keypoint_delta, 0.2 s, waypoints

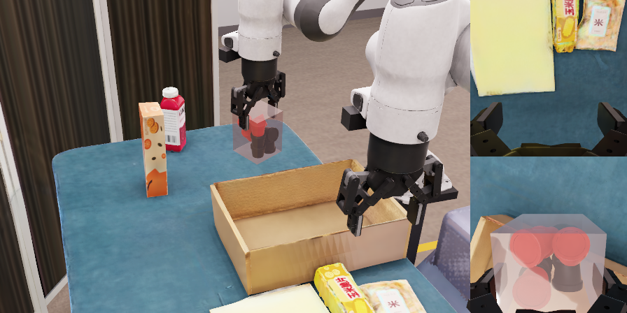R 50 557 1107, 1 100 4, 74 -3 67, 76. L 212 490 640, 0 100 1, 96 0 28, 85. Camera 810, 0 51 86, 100 0 0

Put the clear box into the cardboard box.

R512481461522497528477503454
